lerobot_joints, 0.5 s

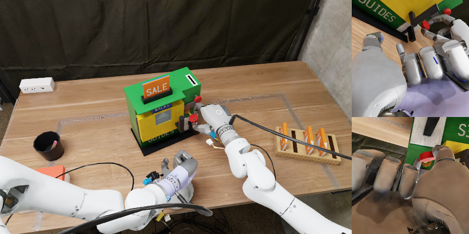R joints -49 -29 -35 -107 -56 -29 2, 622 -87 123, 52 23 -82, -84 33 -43, 29, tips -63 -141 230, -60 -181 231, -30 -142 132, -9 -145 129, 10 -152 121. L joints -34 41 146 -120 110 27 -34, 492 22 96, 95 19 -27, 19 -98 0, 31, tips -56 152 216, -56 195 217, -24 157 120, -4 160 116, 15 165 107. Camera 35 94 876, 62 -11 -77, -18 -98 0
{"right_j1.pos": -48.9, "right_j2.pos": -28.7, "right_j3.pos": -35.4, "right_j4.pos": -107.2, "right_j5.pos": -56.2, "right_j6.pos": -29.0, "right_j7.pos": 2.4, "right_grip.pos": 30, "right_thumb_x.pos": -63.4, "right_thumb_y.pos": -141.1, "right_thumb_z.pos": 230.1, "right_index_x.pos": -60.4, "right_index_y.pos": -181.3, "right_index_z.pos": 231.5, "right_middle_x.pos": -30.1, "right_middle_y.pos": -141.9, "right_middle_z.pos": 132.1, "right_ring_x.pos": -9.4, "right_ring_y.pos": -144.7, "right_ring_z.pos": 128.6, "right_little_x.pos": 9.5, "right_little_y.pos": -152.0, "right_little_z.pos": 120.9, "left_j1.pos": -33.6, "left_j2.pos": 41.2, "left_j3.pos": 145.7, "left_j4.pos": -120.0, "left_j5.pos": 110.1, "left_j6.pos": 26.9, "left_j7.pos": -33.6, "left_grip.pos": 32, "left_thumb_x.pos": -56.5, "left_thumb_y.pos": 152.4, "left_thumb_z.pos": 215.6, "left_index_x.pos": -55.6, "left_index_y.pos": 194.6, "left_index_z.pos": 217.2, "left_middle_x.pos": -24.5, "left_middle_y.pos": 157.5, "left_middle_z.pos": 119.7, "left_ring_x.pos": -3.6, "left_ring_y.pos": 159.5, "left_ring_z.pos": 115.9, "left_little_x.pos": 15.3, "left_little_y.pos": 165.5, "left_little_z.pos": 107.4}

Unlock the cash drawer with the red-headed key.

{"right_j1.pos": -46.4, "right_j2.pos": -35.1, "right_j3.pos": -39.4, "right_j4.pos": -102.4, "right_j5.pos": -63.6, "right_j6.pos": -19.5, "right_j7.pos": -8.0, "right_grip.pos": 0, "right_thumb_x.pos": -63.0, "right_thumb_y.pos": -141.2, "right_thumb_z.pos": 230.2, "right_index_x.pos": -60.2, "right_index_y.pos": -181.0, "right_index_z.pos": 231.4, "right_middle_x.pos": -30.1, "right_middle_y.pos": -142.0, "right_middle_z.pos": 132.1, "right_ring_x.pos": -9.4, "right_ring_y.pos": -144.7, "right_ring_z.pos": 128.5, "right_little_x.pos": 9.5, "right_little_y.pos": -152.0, "right_little_z.pos": 120.9, "left_j1.pos": -33.6, "left_j2.pos": 41.2, "left_j3.pos": 145.7, "left_j4.pos": -120.0, "left_j5.pos": 110.1, "left_j6.pos": 26.9, "left_j7.pos": -33.6, "left_grip.pos": 32, "left_thumb_x.pos": -56.5, "left_thumb_y.pos": 152.4, "left_thumb_z.pos": 215.6, "left_index_x.pos": -55.7, "left_index_y.pos": 194.7, "left_index_z.pos": 217.2, "left_middle_x.pos": -24.5, "left_middle_y.pos": 157.5, "left_middle_z.pos": 119.7, "left_ring_x.pos": -3.6, "left_ring_y.pos": 159.5, "left_ring_z.pos": 116.0, "left_little_x.pos": 15.3, "left_little_y.pos": 165.5, "left_little_z.pos": 107.4}
